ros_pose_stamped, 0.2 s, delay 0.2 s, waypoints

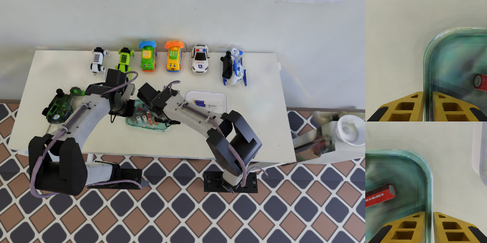R 243 18 72, 20 -4 -98, -12 -99 1, 6. L 267 194 71, 20 -3 -98, -12 -99 1, 7. Camera -37 -38 855, 32 1 -95, 3 -100 0
right_pose: {position: {x: 0.2431, y: 0.0180, z: 0.0721}, orientation: {x: 0.993, y: -0.059, z: 0.103, w: 0.013}}
right_gripper: {position: 0.0060}
left_pose: {position: {x: 0.2667, y: 0.1936, z: 0.0709}, orientation: {x: 0.993, y: -0.061, z: 0.099, w: 0.009}}
left_gripper: {position: 0.0065}

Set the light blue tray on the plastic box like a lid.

right_pose: {position: {x: 0.2548, y: -0.0417, z: 0.0921}, orientation: {x: 0.990, y: -0.054, z: 0.130, w: 0.012}}
right_gripper: {position: 0.0000}
left_pose: {position: {x: 0.2785, y: 0.1339, z: 0.1009}, orientation: {x: 0.990, y: -0.054, z: 0.129, w: 0.006}}
left_gripper: {position: 0.0000}
